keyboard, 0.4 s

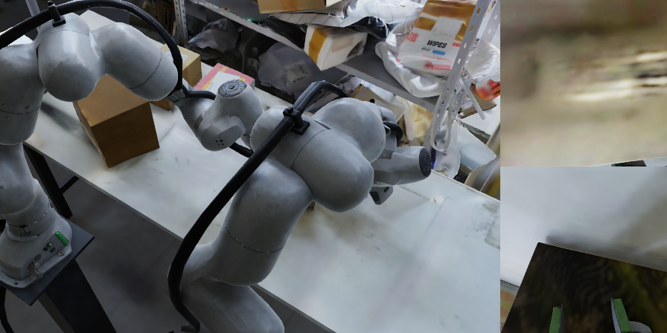R 205 1186 868, -60 70 38, -13 39 -91, 41. L 89 1182 884, 38 93 -4, -10 0 -99, 40. Camera 1260, 0 79 61, 100 0 0

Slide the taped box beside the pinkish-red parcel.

R> a14 w40 e5 x1 L> a13 w49 e5
